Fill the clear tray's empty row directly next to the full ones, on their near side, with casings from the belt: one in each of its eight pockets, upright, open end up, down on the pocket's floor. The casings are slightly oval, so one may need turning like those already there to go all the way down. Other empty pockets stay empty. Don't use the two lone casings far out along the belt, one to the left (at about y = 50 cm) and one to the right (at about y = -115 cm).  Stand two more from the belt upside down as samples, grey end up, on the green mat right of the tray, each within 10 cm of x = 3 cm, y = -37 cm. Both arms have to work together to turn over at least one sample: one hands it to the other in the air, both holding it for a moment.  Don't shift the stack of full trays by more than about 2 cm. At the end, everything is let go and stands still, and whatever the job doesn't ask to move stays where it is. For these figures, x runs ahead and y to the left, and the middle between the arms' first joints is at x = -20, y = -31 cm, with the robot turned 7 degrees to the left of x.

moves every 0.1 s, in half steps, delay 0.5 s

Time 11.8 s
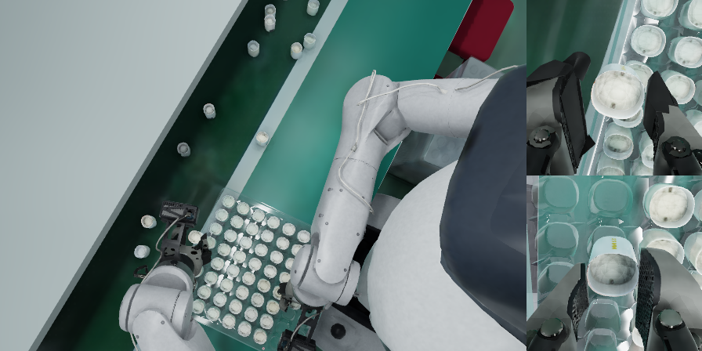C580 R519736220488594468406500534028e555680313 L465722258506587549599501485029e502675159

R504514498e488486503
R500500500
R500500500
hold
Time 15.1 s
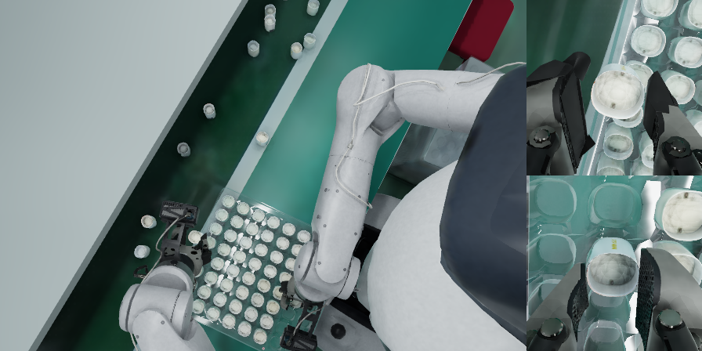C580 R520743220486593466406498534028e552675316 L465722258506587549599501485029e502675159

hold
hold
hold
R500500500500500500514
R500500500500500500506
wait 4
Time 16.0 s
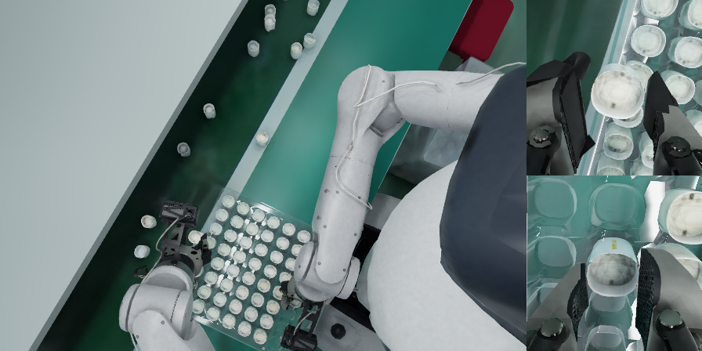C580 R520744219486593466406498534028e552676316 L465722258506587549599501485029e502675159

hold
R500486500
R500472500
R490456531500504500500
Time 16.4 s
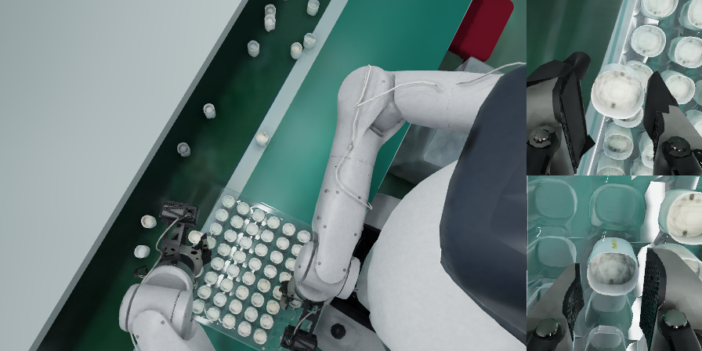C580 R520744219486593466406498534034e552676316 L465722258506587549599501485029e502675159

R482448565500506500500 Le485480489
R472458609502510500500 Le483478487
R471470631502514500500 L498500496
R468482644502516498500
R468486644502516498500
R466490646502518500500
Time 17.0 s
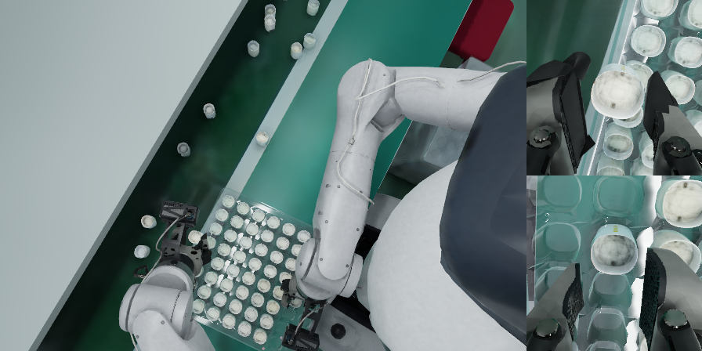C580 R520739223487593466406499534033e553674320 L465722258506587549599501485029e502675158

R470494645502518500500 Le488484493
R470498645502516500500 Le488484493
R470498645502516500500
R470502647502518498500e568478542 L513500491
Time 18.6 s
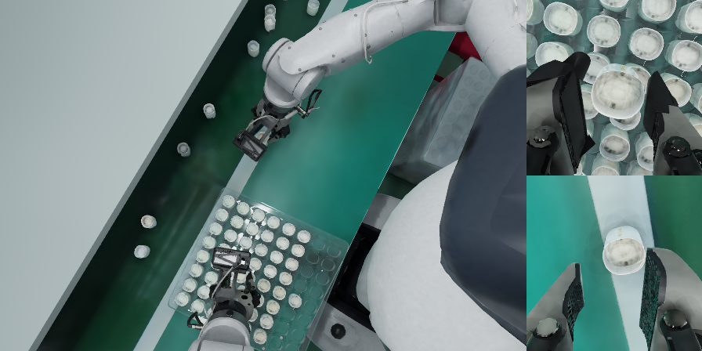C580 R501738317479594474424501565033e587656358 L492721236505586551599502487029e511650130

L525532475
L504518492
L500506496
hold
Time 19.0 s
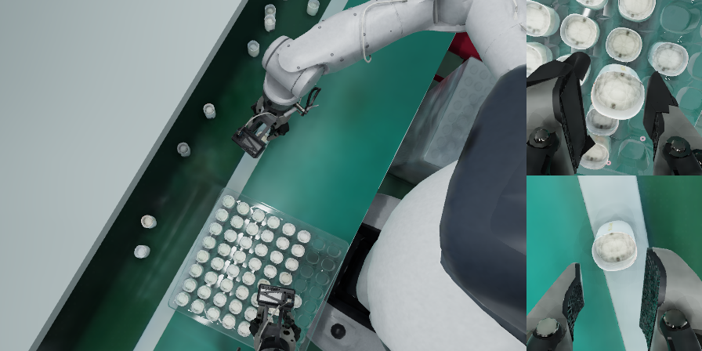C580 R501739318479594474424501566033e587656358 L509725221504587549599503486029e503619128

hold
hold
hold
hold
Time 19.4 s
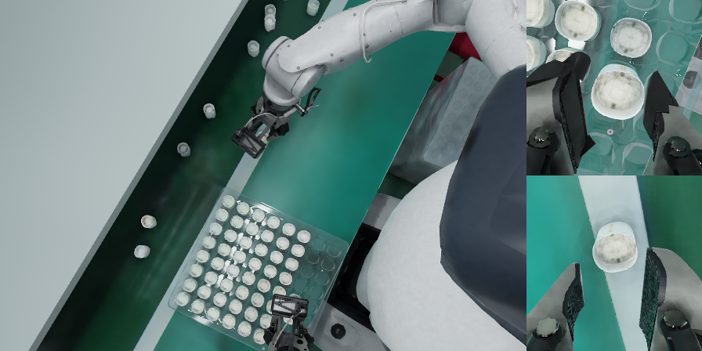C580 R501739318479594474424501565033e587656358 L516732216507587548599500486029e504621127

hold
hold
hold
R500504500500500500510 L502506500
R498508498500500500510 L502512500
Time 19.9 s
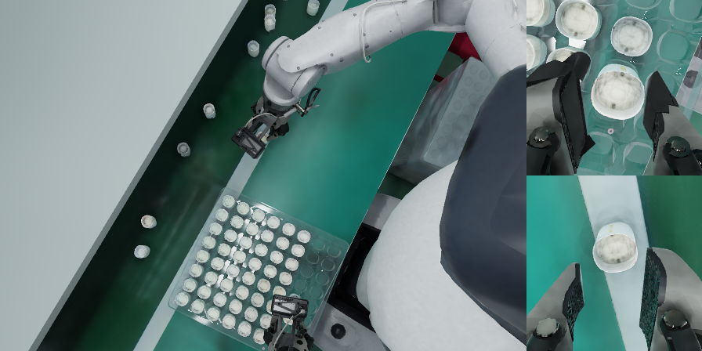C580 R501739318479594474424501565033e587656358 L516732215506587548599501486029e504620128

R498512500500500500507 L502514500
R498514500 L500514500
R500516500 L500514498
R500512498 L500510498
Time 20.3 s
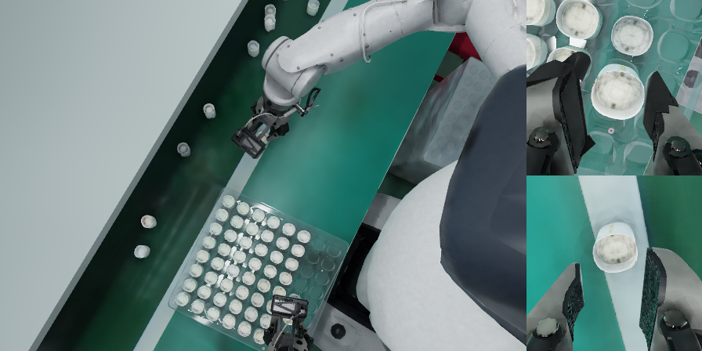C580 R501739318479594474424501565033e587656358 L516732215506587548599501486029e504620128

R500510500 L500512500
R500508502 L502514500
R502510502 L500514502
R504510500 L498514500
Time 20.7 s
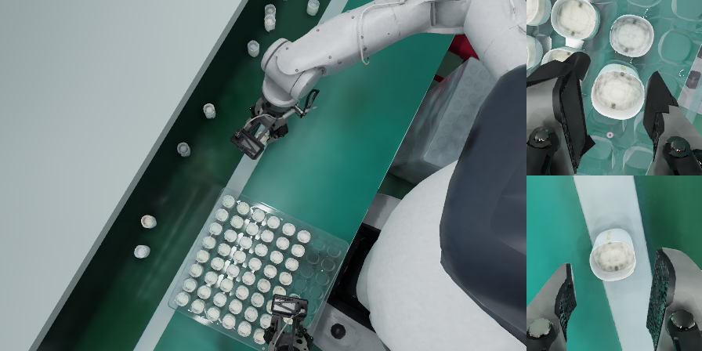C580 R500741318478594474424501566043e586657358 L516734215506587548599501486029e508625125

R504510500 L500514500
R502510500 L500514500
R502510502 L500514500
R502508502 L500514500
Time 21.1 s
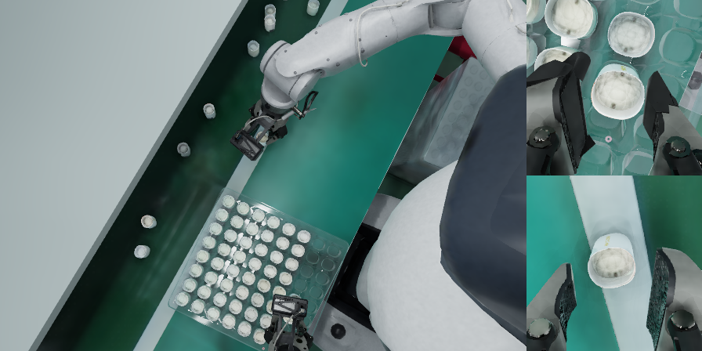C580 R500743317478594474424501566043e585657357 L516737215506587548599500486029e511629123

R502508502 L500514500
R502510500 L500514500
R502508500 L500510500
R502504500 L500504500
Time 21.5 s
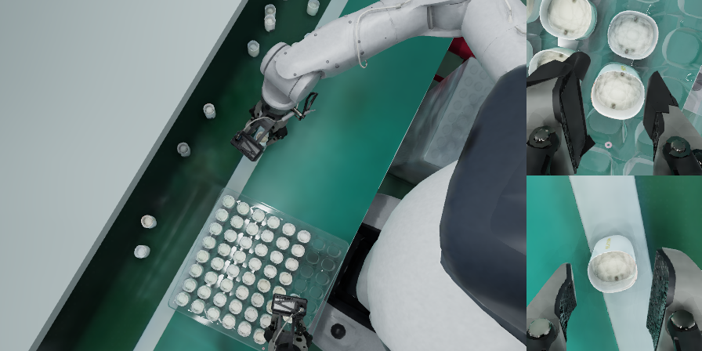C580 R500744317479594474424501565043e585658357 L516740215506587548599501486029e515633122

hold
hold
hold
hold
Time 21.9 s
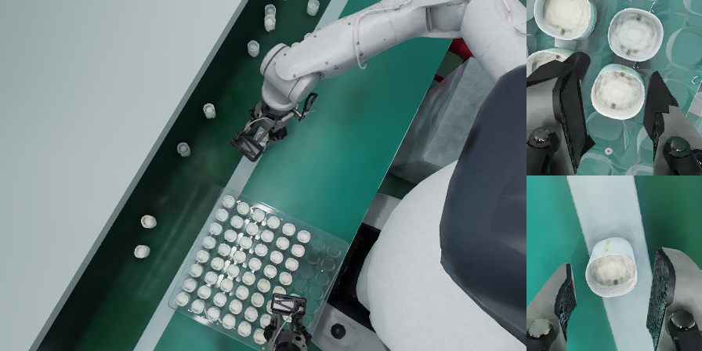C580 R500745317479594474424501565043e585658357 L516742215506587548599501486029e517636122

R502502502502500500460 L500500500500500502514
R502502502502500500460 L500500500500500502505
R500500500500500500470
R500500500500500500474
R500500502500500500474
R500500502500500500474
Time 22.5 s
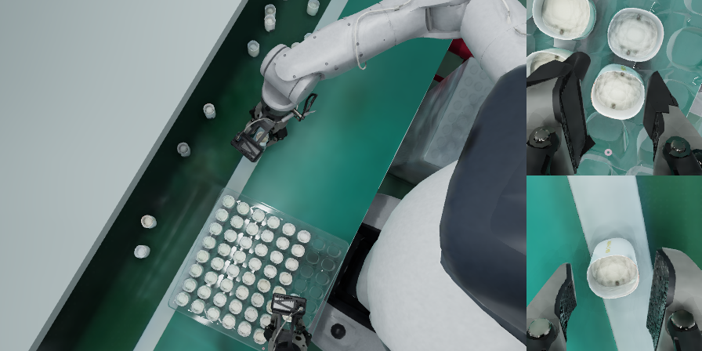C580 R500746317479594474424501565043e585659357 L516742215506587548599501486029e518637121

hold
R500486500 L500488500
R500472500 L500474500
R501440488 L471458512500492498500
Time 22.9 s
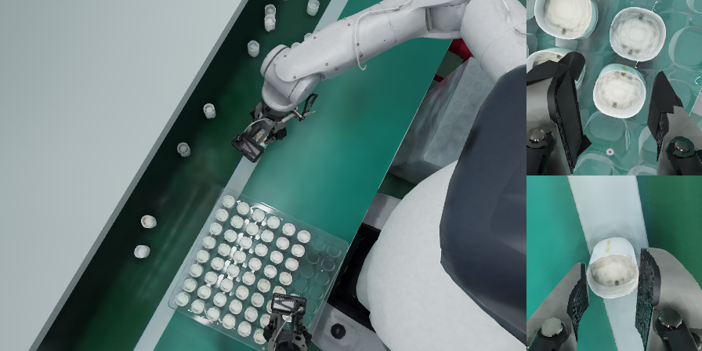C580 R500746317479594474424501565028e585658357 L516742215506587548599501486034e517636122

R501416480 L443450523498484498500
R512422435500496502490 L402458538496468500500
R522440397500494502490 L383468547496456500500
R532462368498490502490 L371476557500448500500
R534474362500490502490e469536474 L368480559498446500500
R536484360500490500490e458544466 L370484559498444500500
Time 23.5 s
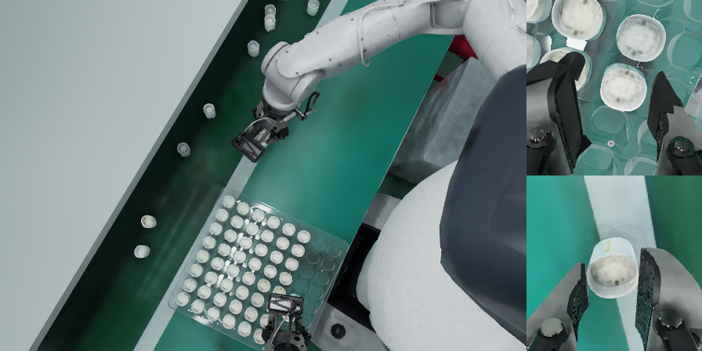C580 R501739315480594474424502565028e585657358 L513737216505588548600499491034e514633123

R536486352496488500490 L372486563500446500500
R536492356498488500490 L374492559498448498500e479612593
R538498356498488500490 L375494557498448498500e464594606
R538502354498488500490 L374496559498446498500
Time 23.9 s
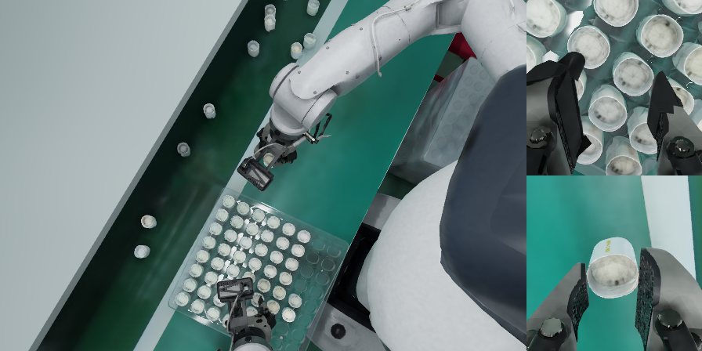C580 R506728297480595475423500564028e583657357 L491732223492590542597498523034e518646125

R538504356498490500490 L375500557496446498500
R540510358498490500490e426520420 L379504557498448498500
R538516364498488500490e429512414 L381508553496448498500
R528520389500488502490 L401514542496452498500
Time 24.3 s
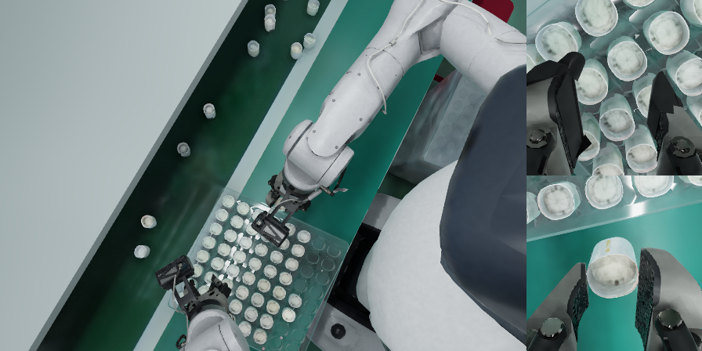C580 R511726274481595474420500560028e574663350 L468732231479592534584499554034e517668137

R521524409498492502490 L420514538496460498500e451488587
R517526443 L451518521498472498500e467486554
R512524469500496498490e481492479 L469514512498484500500
R503514488e482486493 L490512505498492500500
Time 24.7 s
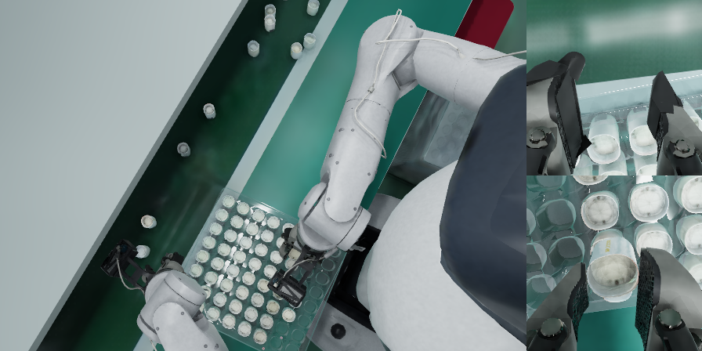C580 R520729243483595472417501555028e560670334 L440733241470593519552499585034e506679162

R496502498 L496504504
R496498500 L496498500
L496498500
L496498500
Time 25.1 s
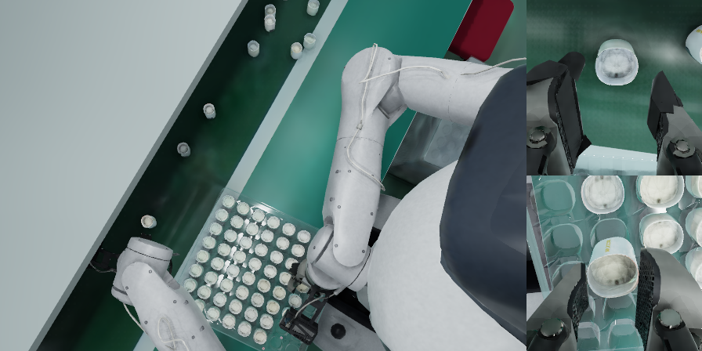C580 R523733229484594471414501551028e554673323 L427736246467594509530501595034e499679177

hold
hold
hold
R500502498 L500506498500500500508
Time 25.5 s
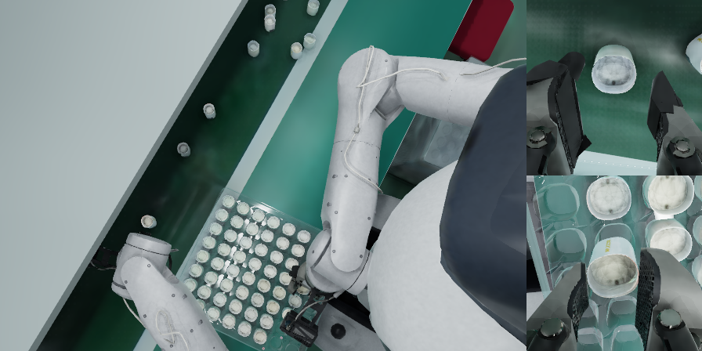C580 R524735228485595472414501551028e552672322 L426738247467594508527502596034e498679179

R500506498 L500510498502500498508
R500508500498500502490 L502516498502500498506
R500508500 L502516500
R502510502e492488506 L504516500
R502508502e488484503 L504512500
R498510504 L504510500
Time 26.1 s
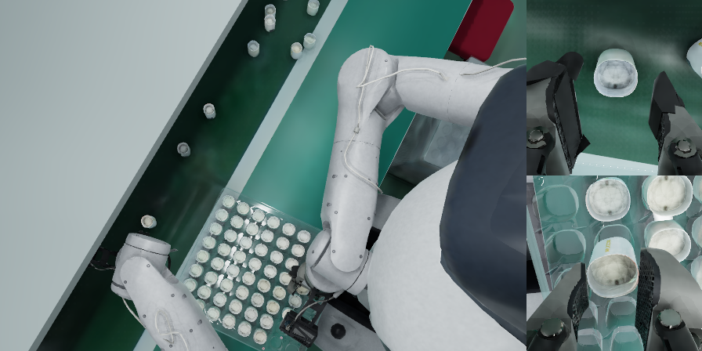C580 R523735228484595472414501551028e552672322 L426738247467594508527502596038e498679179

R498512500 L504508502e492494498
R500514500 L504508502e492492498
R502514500 L500508498
R502516498 L500508498
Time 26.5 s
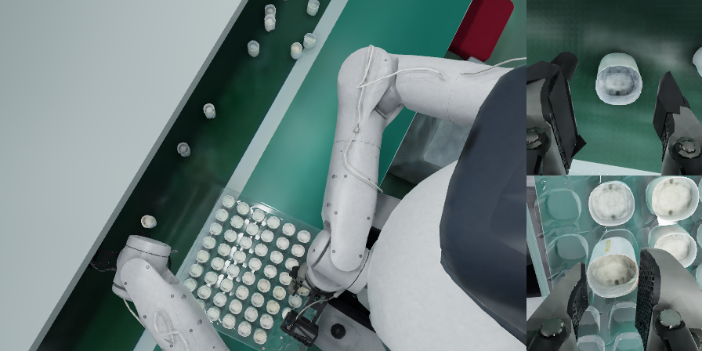C580 R524736227484594470414501551028e551671322 L425740246467594508527501596041e499679180

R502516500 L502508500
R502516500 L502508502
R502516500 L504508502
R500516500 L504508502
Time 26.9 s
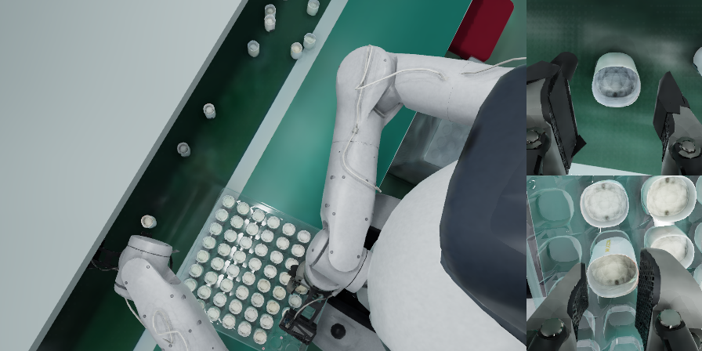C580 R523738228483594471414501551028e551670322 L426742247467594508527501596041e498679179

R502516500 L504508502
R502516500 L504510502
R502510500 L504506502
R500504500 L506504500
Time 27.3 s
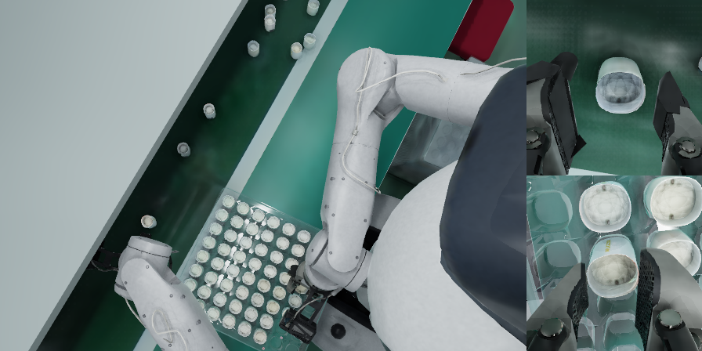C580 R523741228483594471414501551028e551671322 L425743246467594508526501596041e498679179

L504502502
L504502502
hold
hold
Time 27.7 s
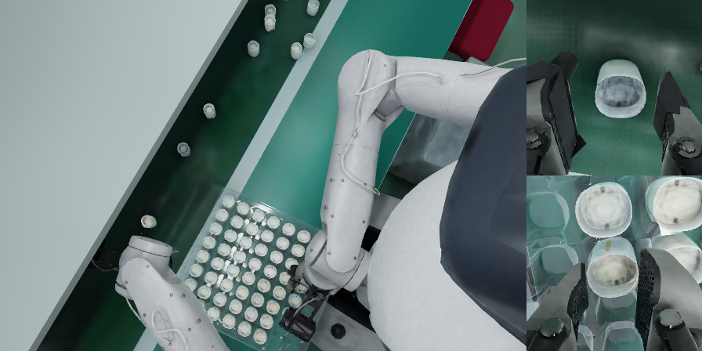C580 R523744228483594471414501551028e552672322 L425744246467594508526501596041e499679180

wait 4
R500500500500500500514 L500500500500500498460
R500500500500500500506 L500500500500500498460
L500500498500500500471
L500500500500500500472
L500500500500500500472
hold
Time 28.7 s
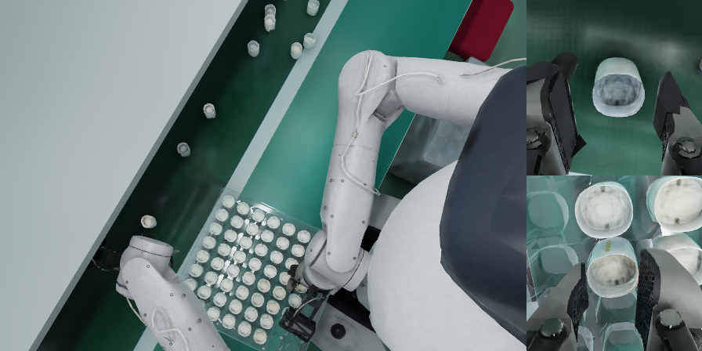C580 R523744228484594471414501551028e552672322 L426745247468594508527501596035e499679180

hold
R500486500 L498490498
R500472500 L498480498
R500460538500502500500 L498452500
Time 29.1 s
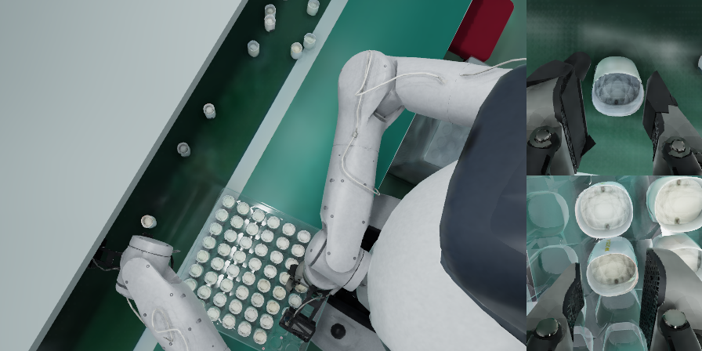C580 R523744228484594471414501551033e552672322 L426745247468594509527500596029e499679180

R498456578500506500500 L500432500
R495466624502512500500 L527430485500514502490
R496476646502514500500 L558440469500526502490
R495486656502516500500 L581464456498538500490
R495488658502518500500 L587474455500546500490e518468395
R497492658502518500500e619462585 L589482453500548500490e520456393
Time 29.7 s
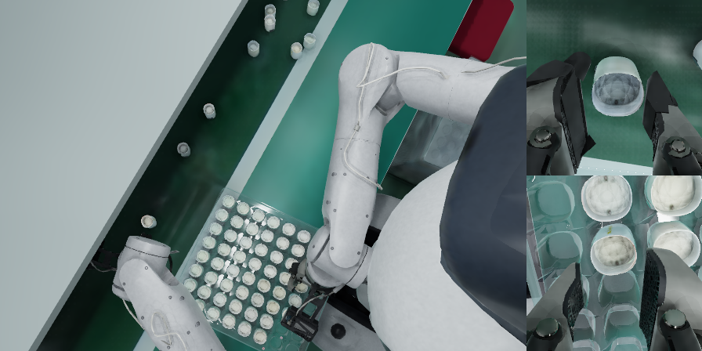C580 R524738231484594470414501551033e553670326 L427739246469595508526500596029e498678177

R497494658502518500500e624464571 L587486449498548502490
R499498656500520498500 L593492451498548500490
R499498656500520498500 L591494451498548500490
R497498660502518500500 L591496451500548500490
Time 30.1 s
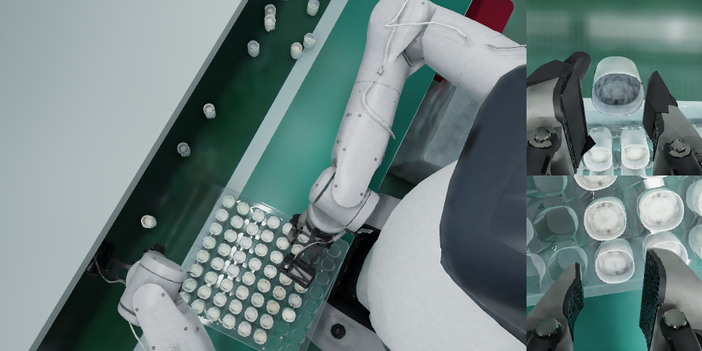C580 R523734257481594471418501557033e567662346 L438728242471594515546500589029e499674163

R497500660502518500500 L591498451500548500490
R499502660502520500500 L593500447498546500490
R497502658502520500500e570476504 L593502449498548500490
R499504658502520500500e556484499 L595506449498548500490
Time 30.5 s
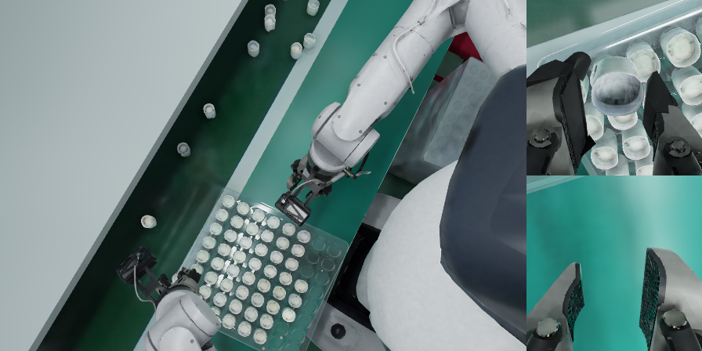C580 R523732286479594473424502565033e589654359 L456725234477594525574500567029e504665144

R501506654502520500500 L593508447496548498490
R503510652502518498500 L595510447496548498490
R501510652502518498500 L593512447496548500490
R497510652502518500500 L595518447496550498490
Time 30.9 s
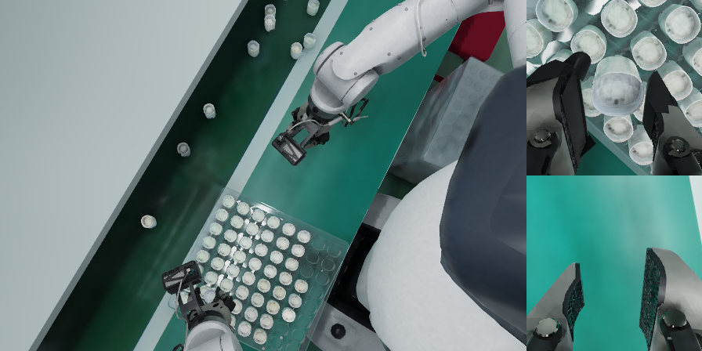C580 R523733316476594475431502572033e605646363 L474724225487594532593501538029e508649130

R498512648500518500500 L593520449498550498490
R497516624502516500500 L574524458498542498490
R494516598502514500500 L562526465496538498490
R497516558500508500500 L535524482498526500490
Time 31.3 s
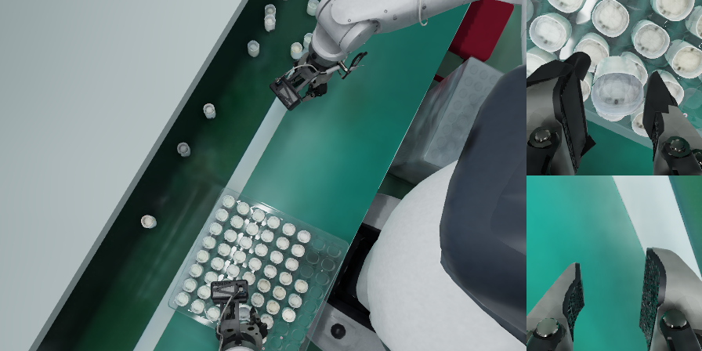C580 R523734345474594478439502579033e612643363 L493725217498594535600501504029e507627125

R498516536e490516497 L521520491500514498490
R497510512e496514498 L508512496500506498490
R498506502 L504504498
hold
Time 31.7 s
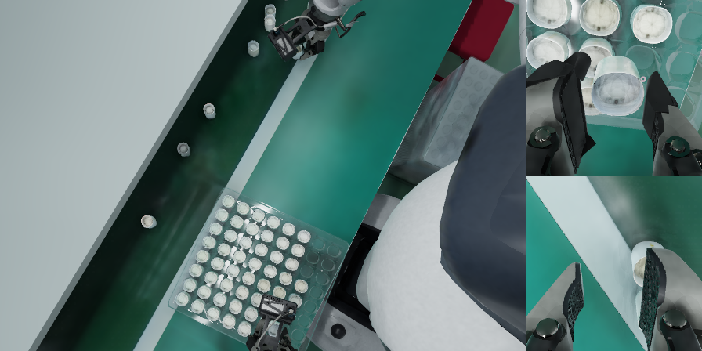C580 R523737372472594481448502586033e610644363 L509729209509594532596501471029e505617127

hold
hold
hold
R502504500500502500510 L500506500
